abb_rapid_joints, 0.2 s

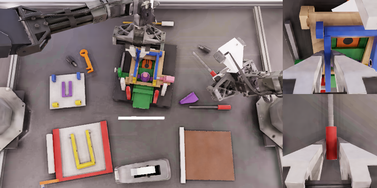R joints -12 -17 64 -46 29 80, 116 -243 56, 41 28 -87, 59 -81 2, 13. L joints 28 38 -22 -13 84 -51, 187 11 67, -29 3 -96, -15 -99 1, 8. Camera -161 14 798, 30 -2 -96, -1 -100 1
T_ROB_R: MoveAbsJ [-12.5,-17.1,64.0,-46.3,29.3,80.1], vmax, fine, tool0;
T_ROB_R: g_MoveTo 12.6;
T_ROB_L: MoveAbsJ [28.3,38.2,-22.0,-13.2,84.0,-51.1], vmax, fine, tool0;
T_ROB_L: g_MoveTo 7.8;

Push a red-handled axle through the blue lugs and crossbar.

T_ROB_R: MoveAbsJ [-18.2,-19.2,62.9,-38.8,24.7,62.9], vmax, fine, tool0;
T_ROB_R: g_MoveTo 0.0;
T_ROB_L: MoveAbsJ [28.5,37.6,-22.3,-13.0,84.3,-51.0], vmax, fine, tool0;
T_ROB_L: g_MoveTo 0.0;
